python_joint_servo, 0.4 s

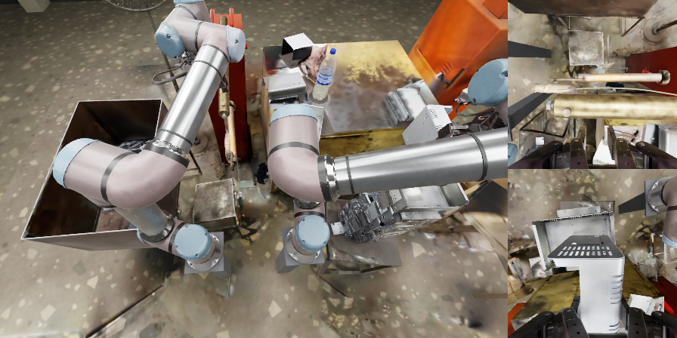R joints -9 -107 80 -63 -73 -89, 158 -567 503, 29 -5 -96, 15 99 0, 50. L joints 66 -86 73 -82 -101 66, 521 71 436, 0 -22 -98, 100 2 0, 31. Camera -181 8 1013, 50 -3 -87, -7 -100 0
right.servo_j([-0.157, -1.864, 1.391, -1.100, -1.281, -1.561])
right.gripper.move(0.050)
left.servo_j([1.154, -1.506, 1.274, -1.433, -1.763, 1.145])
left.gripper.move(0.031)

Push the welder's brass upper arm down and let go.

right.servo_j([-0.430, -1.902, 1.477, -1.054, -1.268, -1.937])
right.gripper.move(0.010)
left.servo_j([1.156, -1.516, 1.340, -1.465, -1.725, 1.163])
